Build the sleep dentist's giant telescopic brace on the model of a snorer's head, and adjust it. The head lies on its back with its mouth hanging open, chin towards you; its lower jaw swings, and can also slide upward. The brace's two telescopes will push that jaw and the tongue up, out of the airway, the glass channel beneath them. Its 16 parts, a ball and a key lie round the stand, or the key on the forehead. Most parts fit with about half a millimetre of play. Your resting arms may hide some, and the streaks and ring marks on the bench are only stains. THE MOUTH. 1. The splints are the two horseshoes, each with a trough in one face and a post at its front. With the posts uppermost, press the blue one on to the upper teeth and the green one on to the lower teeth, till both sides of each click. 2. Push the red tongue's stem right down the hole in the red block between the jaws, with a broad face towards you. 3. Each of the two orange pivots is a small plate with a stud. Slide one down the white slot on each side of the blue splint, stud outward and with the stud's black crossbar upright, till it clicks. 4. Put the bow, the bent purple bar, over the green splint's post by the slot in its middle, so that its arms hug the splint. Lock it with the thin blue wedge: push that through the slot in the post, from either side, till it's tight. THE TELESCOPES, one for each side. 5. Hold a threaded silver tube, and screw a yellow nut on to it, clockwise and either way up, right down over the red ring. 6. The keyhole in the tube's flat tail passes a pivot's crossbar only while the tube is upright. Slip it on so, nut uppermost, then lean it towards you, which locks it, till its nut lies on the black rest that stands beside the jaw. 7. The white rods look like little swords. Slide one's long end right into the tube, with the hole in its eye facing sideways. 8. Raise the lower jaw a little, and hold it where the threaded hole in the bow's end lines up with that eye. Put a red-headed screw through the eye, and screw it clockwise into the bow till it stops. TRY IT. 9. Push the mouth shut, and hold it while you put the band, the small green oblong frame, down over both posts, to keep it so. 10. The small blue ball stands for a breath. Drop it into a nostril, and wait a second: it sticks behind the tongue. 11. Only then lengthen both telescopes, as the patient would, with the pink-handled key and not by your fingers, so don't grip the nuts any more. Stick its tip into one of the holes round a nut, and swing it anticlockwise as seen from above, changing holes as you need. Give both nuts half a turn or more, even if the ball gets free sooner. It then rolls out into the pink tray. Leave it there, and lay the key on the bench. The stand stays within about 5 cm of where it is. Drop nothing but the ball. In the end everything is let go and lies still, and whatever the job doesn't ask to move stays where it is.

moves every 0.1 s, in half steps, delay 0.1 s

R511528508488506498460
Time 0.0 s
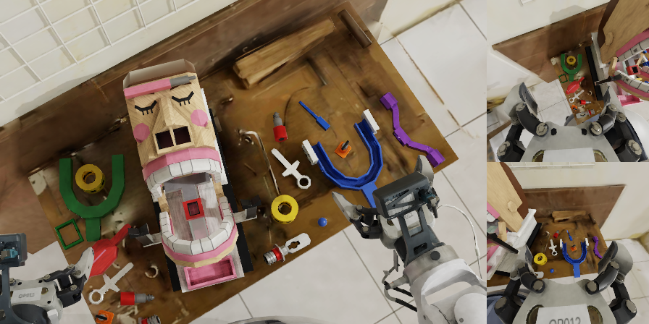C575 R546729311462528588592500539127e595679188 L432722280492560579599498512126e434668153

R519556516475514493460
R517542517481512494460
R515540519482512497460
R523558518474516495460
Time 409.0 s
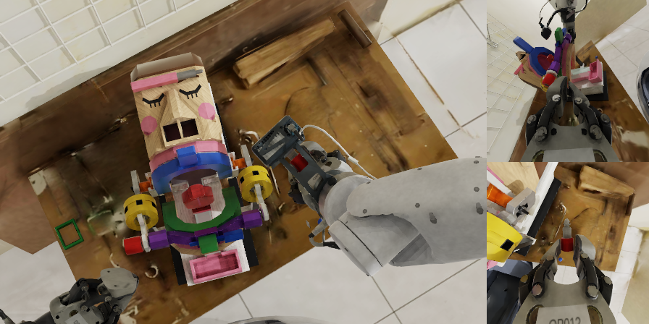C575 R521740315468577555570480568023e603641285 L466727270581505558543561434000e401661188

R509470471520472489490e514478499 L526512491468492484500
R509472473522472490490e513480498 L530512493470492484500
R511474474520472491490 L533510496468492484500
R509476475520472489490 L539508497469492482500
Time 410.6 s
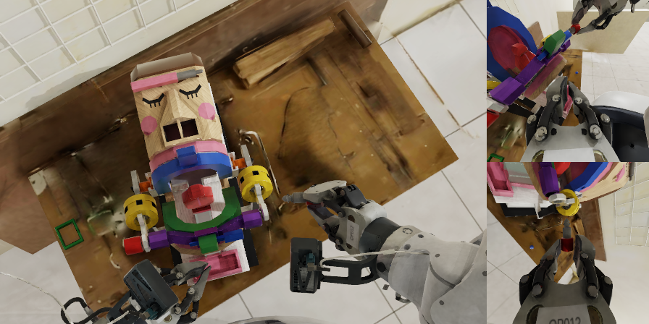C575 R523722298440556556498428570023e604625287 L490730276574518565566500425000e408668186

R500490490511484494490
R493500495505494497490e523514486
R487504495e530528481
R486504499
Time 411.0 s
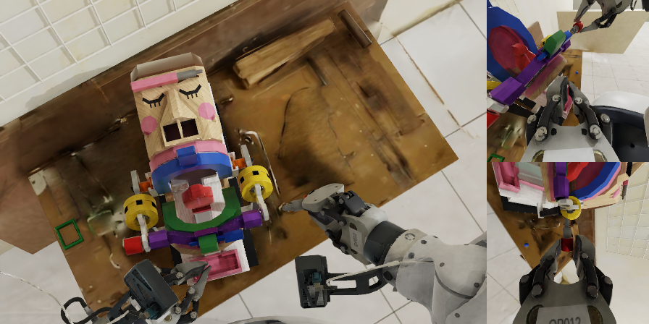C575 R522721296436555554488423563023e606625286 L490730276574518565566500425000e408668186

R486502497500498500490
R486504497e512520490
R486504497502498500490e517526485
R492502501
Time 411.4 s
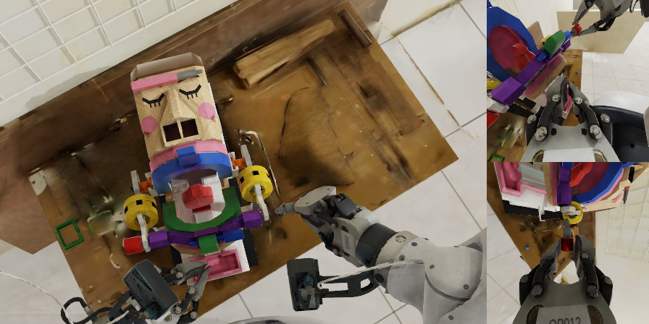C575 R520722296436555554487423563023e608629285 L490730276574518565566500425000e408668186

R496500499
hold
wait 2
L497488508
L495478515
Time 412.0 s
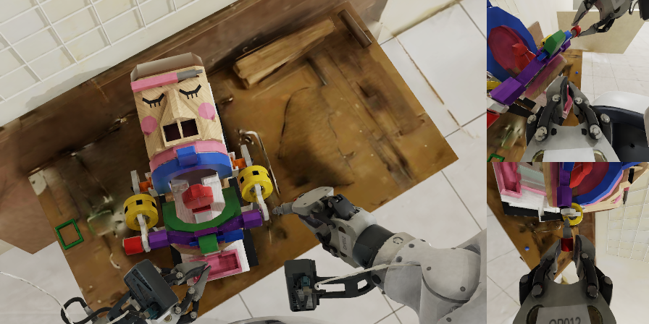C575 R519722296436554554488423563023e609630284 L490730276574518564565500424000e408668186

L493482515
L497492508
hold
hold
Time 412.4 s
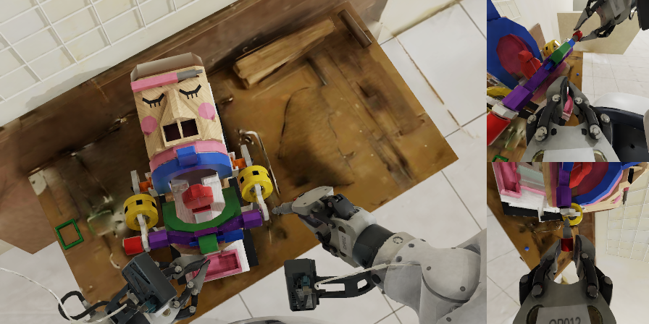C575 R519722296436554554488423563023e609630284 L489727278574518565566500425000e407667186

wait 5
L498496502
L497494504
L500494502
L500498502
hold
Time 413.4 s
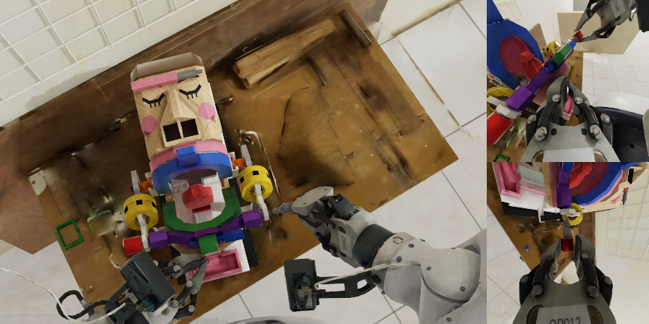C575 R519722296436554554488423563023e609630284 L489727278574518565566500425000e407667186

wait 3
L499496504
L499492506
L499492504
L497494504
L497498504
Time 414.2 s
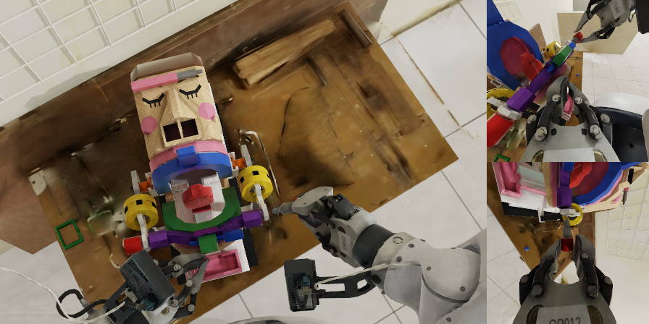C575 R519722296436554554488423563023e609630284 L489726278574518564565500424000e407667186

L497498504
L497498504
L497498504
L497498504
L497498504
L497498504
L497498504
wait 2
L497496504
L497494506
L497496504
hold
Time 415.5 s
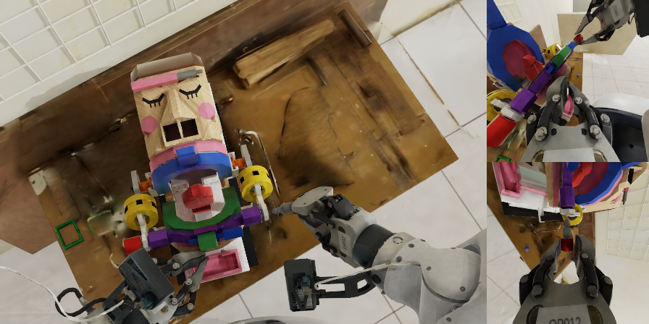C575 R519722296436554554488423563023e609630284 L489725279575517564565500424000e406666186

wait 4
L498504500
L498506500
L498506500
L500506500
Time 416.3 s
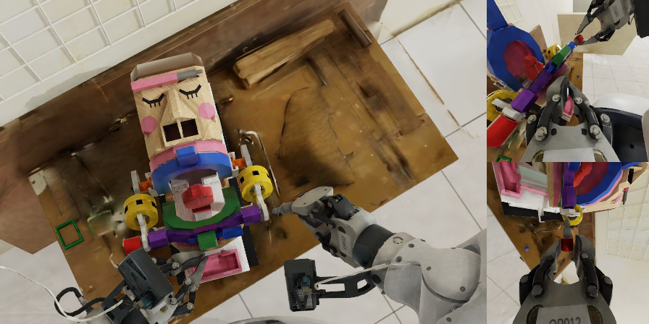C575 R519722296436554554488423563023e609630284 L489725279575517564565500424000e406666186

L500506500
L500504500
L500504500
L500504500
L500504500
L500504500
L500504500
L500504500
L500504500
L500504500
L500504500
R493498503500498498490 L500504500
R487494504 L500504500
R482494501 L500504500
R482496497 L500504500
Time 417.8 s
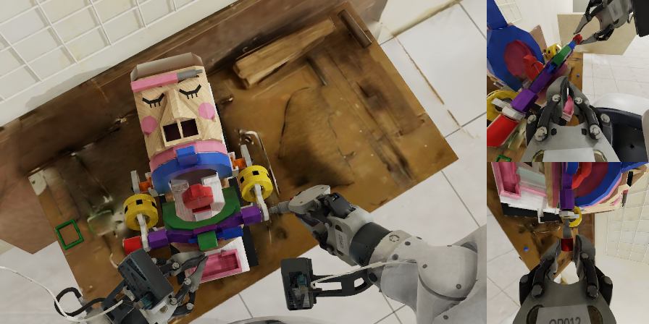C575 R517722296436555554487423562023e609630284 L489725279575517564565500424000e406666186

R489500496e507514493 L500504500
R489500496e512514490 L500504500
R489500496 L500504500
R491498496 L500504500
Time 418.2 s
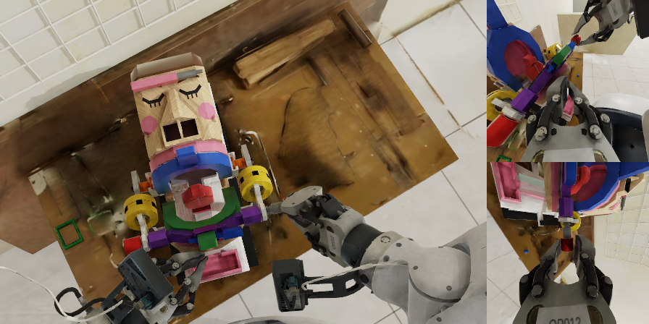C575 R515721295436555554487423562023e609632284 L489725279575517564565500424000e406666186

R491500496489500496490 L500504500
R491502496477500492490 L500504500
R489492502486498497490 L500504500
R495492503e509498494 L500504500
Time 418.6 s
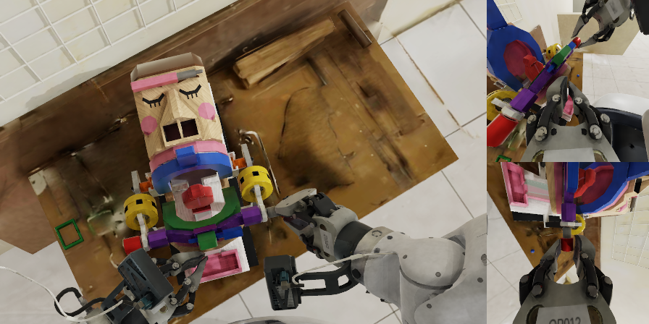C575 R513722295438562548484430570023e609631284 L489725279575517564565500424000e406666186

L500504500
L500504500
L500504500
L500504500
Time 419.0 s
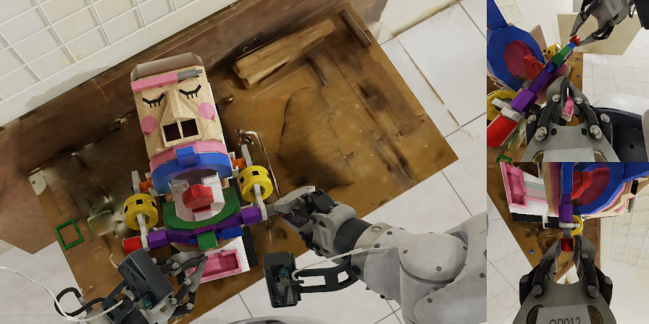C575 R513721295437562548484430570023e610630283 L489725279575517564565500424000e406666186

L500504500
L500504500
L500504500
L500504500
L500504500
L500504500
L500504500
R498502500484502497490 L500504500
R498502498469502492490 L500504500
R493494503467502492490 L500504500
R491492502467500494490 L500504500
